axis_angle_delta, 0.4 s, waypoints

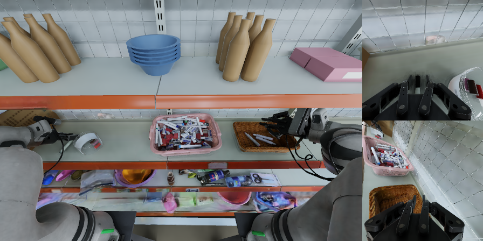R 433 -404 148, 69 56 -45, 72 -48 51, 23. L 438 631 18, 63 -15 -76, -21 -98 2, 46. Camera -28 0 622, 70 1 -71, 1 -100 -1

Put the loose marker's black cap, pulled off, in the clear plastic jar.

right position: 0.0 0.0 0.0; gripper: 2.4
left position: 0.7 0.4 -0.5; rotation: 0.73 -0.68 -0.09 0.9; gripper: 4.6
